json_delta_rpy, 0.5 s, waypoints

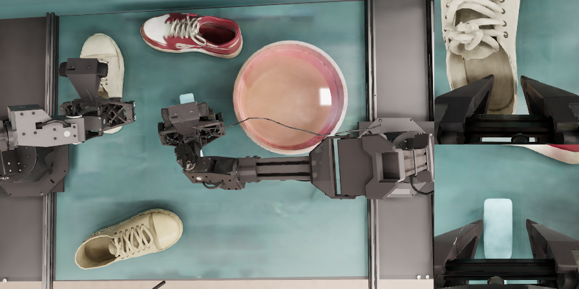R 122 53 47, 74 10 -67, 16 -99 3, 52. L 122 249 80, 35 2 -94, 2 -100 -2, 31. Camera 4 -9 854, 3 0 -100, 0 -100 0

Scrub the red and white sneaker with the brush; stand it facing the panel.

{"right": {"position": {"x": 5.5, "y": -0.1, "z": 66.5}, "rotation": {"roll": -2.4, "pitch": 5.2, "yaw": 9.5}, "grip": 0.47}, "left": {"position": {"x": -24.6, "y": -19.5, "z": 66.5}, "rotation": {"roll": 0.0, "pitch": -2.5, "yaw": -0.1}, "grip": 0.80}}
